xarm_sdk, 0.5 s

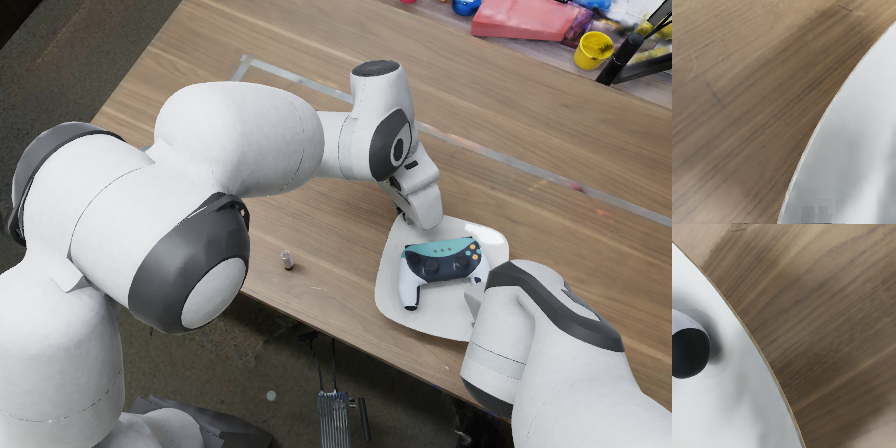R 383 -154 107, 29 39 -87, -52 -70 -49, 15. L 526 39 110, -29 -39 -88, -52 -71 48, 12. Camera 139 -5 1010, 33 15 -93, 42 -91 0
right.set_servo_cartesian([382.7, -154.3, 107.1, -150.7, 0.1, -36.7])
right.set_gripper_position(161)
left.set_servo_cartesian([526.3, 39.3, 109.8, 151.1, 0.2, -36.4])
left.set_gripper_position(134)

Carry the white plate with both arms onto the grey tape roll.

right.set_servo_cartesian([381.2, -34.3, 113.0, -151.1, 0.0, -33.4])
right.set_gripper_position(0)
left.set_servo_cartesian([512.0, 166.6, 115.1, 151.0, -0.1, -33.3])
left.set_gripper_position(0)
